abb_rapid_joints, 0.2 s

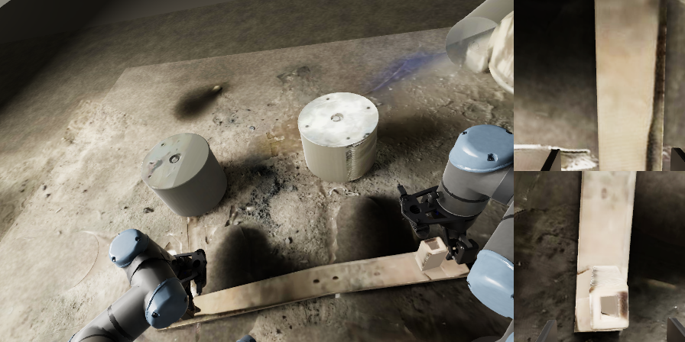R joints -55 -52 -142 -76 90 -54, 256 -287 149, 0 0 -100, 100 -2 0, 88. L joints -59 -73 -147 -52 88 121, 302 318 63, -2 -5 -100, -100 2 2, 87. Camera -2 0 848, 65 9 -76, -15 -96 -24
T_ROB_R: MoveAbsJ [-54.6,-52.2,-142.3,-75.7,90.0,-53.7], vmax, fine, tool0;
T_ROB_R: g_MoveTo 87.6;
T_ROB_L: MoveAbsJ [-59.1,-73.2,-146.8,-52.3,88.2,121.2], vmax, fine, tool0;
T_ROB_L: g_MoveTo 87.4;

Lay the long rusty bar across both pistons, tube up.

T_ROB_L: MoveAbsJ [-59.9,-69.4,-151.0,-49.2,90.1,119.4], vmax, fine, tool0;
T_ROB_L: g_MoveTo 87.3;
